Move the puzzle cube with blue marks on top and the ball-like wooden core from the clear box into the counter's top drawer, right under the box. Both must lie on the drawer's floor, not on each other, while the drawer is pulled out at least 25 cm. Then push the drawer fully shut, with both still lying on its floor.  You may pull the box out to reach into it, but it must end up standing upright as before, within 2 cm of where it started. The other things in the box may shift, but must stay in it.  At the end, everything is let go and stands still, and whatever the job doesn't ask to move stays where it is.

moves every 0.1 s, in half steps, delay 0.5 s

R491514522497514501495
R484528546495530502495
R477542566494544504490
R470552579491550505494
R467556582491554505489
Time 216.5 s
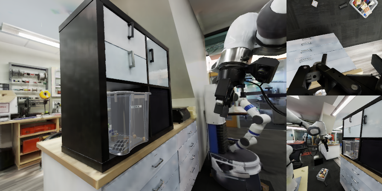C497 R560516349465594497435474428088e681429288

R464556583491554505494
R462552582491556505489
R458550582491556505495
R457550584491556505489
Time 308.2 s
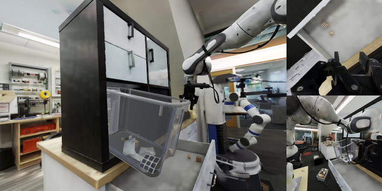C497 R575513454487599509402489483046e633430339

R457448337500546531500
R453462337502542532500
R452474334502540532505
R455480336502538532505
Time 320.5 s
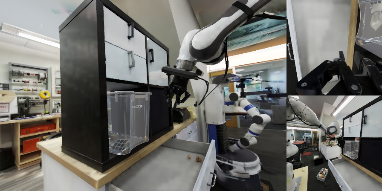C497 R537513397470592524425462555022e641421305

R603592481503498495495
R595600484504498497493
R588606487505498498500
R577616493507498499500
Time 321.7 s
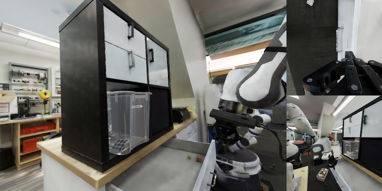C497 R582559389482595524424471558002e643421307

R496556513505492503498
R488536516505492503498
R482520518505492503498
R480510519505492503498
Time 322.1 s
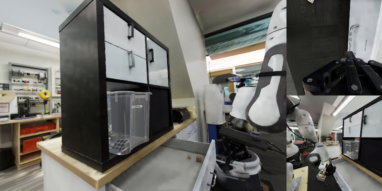C497 R589577388481595526426469559002e634425326

R480504519505492503498
R481502517505494503498
R484504514504494502498
R489504508
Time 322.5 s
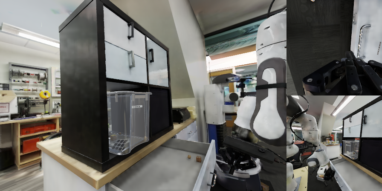C497 R591584388481595526425469559002e631429335

R496504505
hold
hold
hold
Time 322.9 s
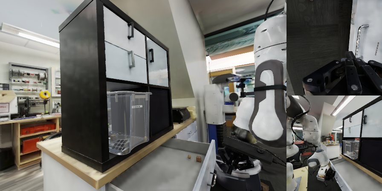C497 R590583389480594527425468557002e630429337

hold
hold
hold
hold
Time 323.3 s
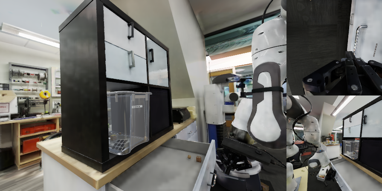C497 R589584390479594528424467556002e629431340

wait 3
R495526506
R489554514
R486560515
R481582522
R474596525
R475584524
R462574533
R451560541502502501498
R433540552503502504498
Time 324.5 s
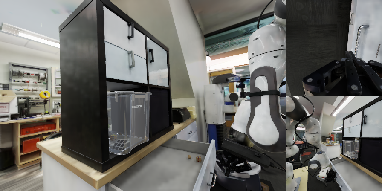C497 R588589392479594528424467556002e627435345

R420528559506502505498
R424520556506502505498
R407512568507502508498
R397510574507502508498
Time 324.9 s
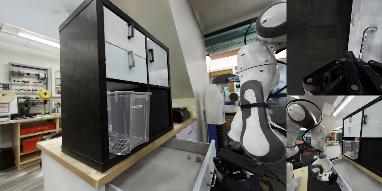C497 R584598395479594527424467555002e622443354

R391510578507502508498
R411510564505502507498
R411510564505504507498
R411512564505504507498e456540508
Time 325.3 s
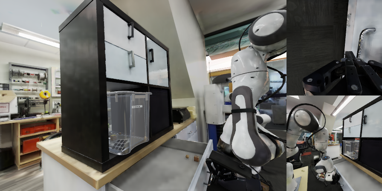C497 R577601401476593529424464555002e619447358

R407514564505504507498
R422514551504504506498
R418514554504504506498
R412514557503506508498
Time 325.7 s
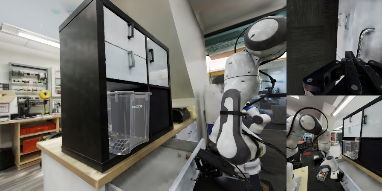C497 R567600409473591532426459553002e616451359

R406514561503506508498
R419514552503506508498
R415514556503506508498
R409514558502508510498
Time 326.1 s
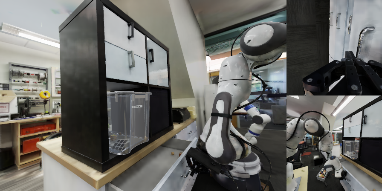C497 R557600417470589535427455551002e612454360

R405516563502508510498
R419516552503508508498
R413516555503506508498
R410516556503506508498
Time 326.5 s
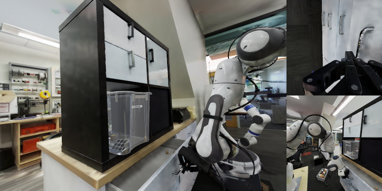C497 R548600423467587537428451549002e609458361

R408516557500506509498
R418516549501508507498
R422516546501508507498
R429516541499508506498
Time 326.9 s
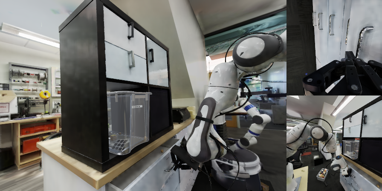C497 R537600432463584540430447547002e605464362

R435518533497506505498
R442518527497506505498
R449518522497506505498
R455518518498506504498
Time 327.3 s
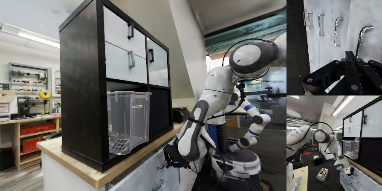C497 R528600439461582541431444546002e602469363

R462518515496506503498
R463516511496506503498
R464516509496506505498
R462514510496506505498
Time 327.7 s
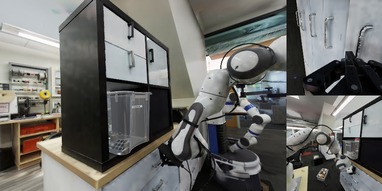C497 R522600443460581542432443546002e599473363

R462512510496506505498
R463508508497506505498
R463504507497506505498
R464502505498506504498
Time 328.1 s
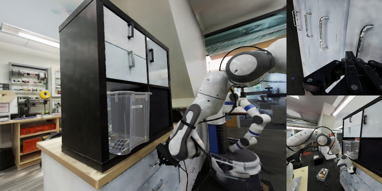C497 R520601445460581543432442545002e598475363

R465500503498506504498
R465500503500506504498
R468498502500504504498
R470494503
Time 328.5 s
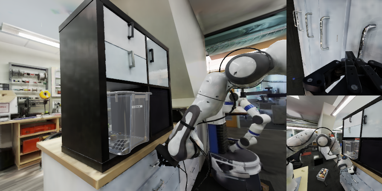C497 R519602446460582542432443546002e597477363

R475490506
R477488507
R479488507
R479488507
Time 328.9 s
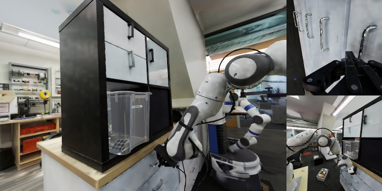C497 R518603446461582542433444548002e596478362

R479488507
R479488507
R479488507
R479488507
R479488507
R479488507
R503482490
R527478473
R532478471
R552454457499500502514
R570432443496498498513
R578404436495498496532
R576376435495496493523
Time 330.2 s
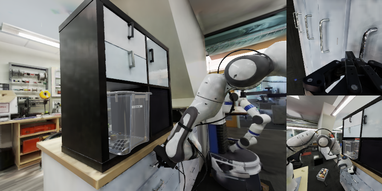C497 R518604446461582542433443548002e596478362

R580368428492496489540
R586374419489496486533
R581418426488498488524
R570458434490498488514
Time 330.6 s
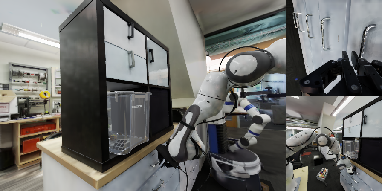C497 R521600444460581544436441549015e598474362

R557494443490498488505
R548516452492498489500
R542520460491498491500
R535516464493498492500
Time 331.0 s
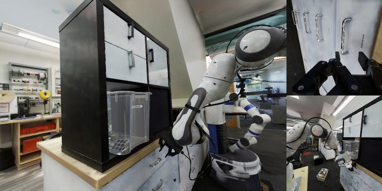C497 R527578441460580544435441548052e604457356

R530510470495498493500
R522504477495498496500
R513500486
R505500494
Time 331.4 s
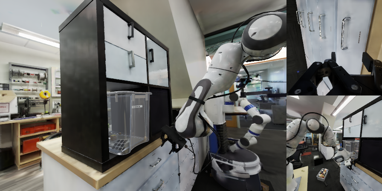C497 R530576438461582543434443549058e607451352

hold
hold
R497502505
R497502505
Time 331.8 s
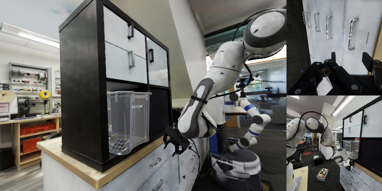C497 R533577434463584541432446550058e607450351

R497502505
R496502503
R495502502
R495502502
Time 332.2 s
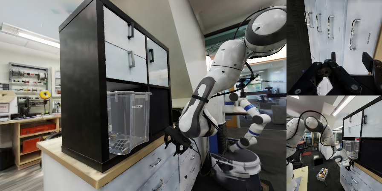C497 R534577433464584540432447550058e608448351

R495502502
R496502503
R496502505
R496502505
R496502505
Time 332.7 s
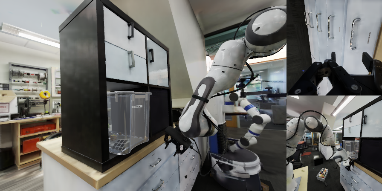C497 R534577433464584540432447550058e608448351

R496504503
R496504503
R499504502
R499504502
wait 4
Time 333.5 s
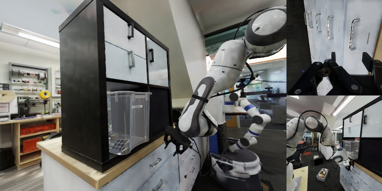C497 R534577434463584540432446550058e608449351

hold
hold
hold
hold
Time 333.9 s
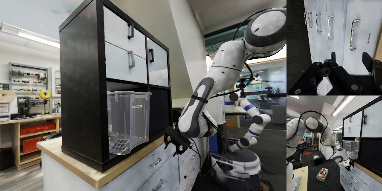C497 R534577434463584540432447550058e608449351

done
